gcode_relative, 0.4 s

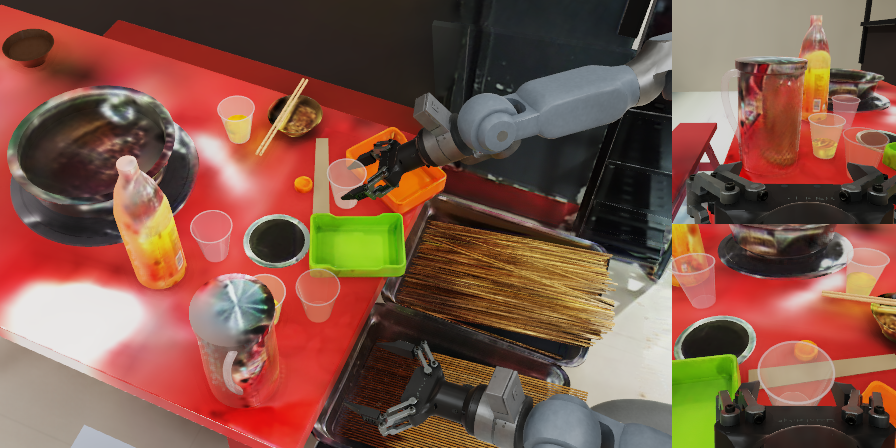R 689 -174 52, 75 13 -64, 17 -99 0, 71. L 539 211 106, 95 -13 -27, -13 -99 1, 103. Camera 390 751 1154, 20 -59 -78, -94 -34 1

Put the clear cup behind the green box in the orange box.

T1 G91 G1 X0.6 Y-0.8 Z0.5 A0.1 B0.0 C-0.1 S62.8
